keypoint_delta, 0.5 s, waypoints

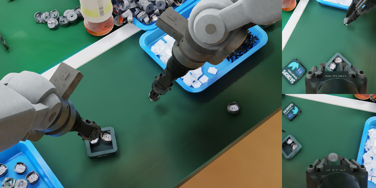R 33 906 568, -34 94 9, 55 12 82, 28. L -109 894 467, 25 91 33, 82 -2 -57, 41. Camera 954, 0 85 53, 100 0 0

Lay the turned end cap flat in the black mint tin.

R519455513449459467435481441 L481463470558450533558458547
